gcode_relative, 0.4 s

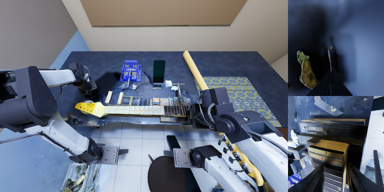R 194 -223 115, 41 1 -91, -91 1 -41, 37. L 388 388 17, 29 12 -95, 48 -88 3, 0. Camera 35 0 570, 49 3 -87, 3 -100 -2

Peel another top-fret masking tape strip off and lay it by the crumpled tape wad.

T1 G91 G1 X-0.3 Y0.2 Z-1.0 A0.0 B0.0 C0.0 S37.2
T2 G91 G1 X-0.1 Y0.2 Z0.3 A0.2 B-0.2 C-0.1 S0.0
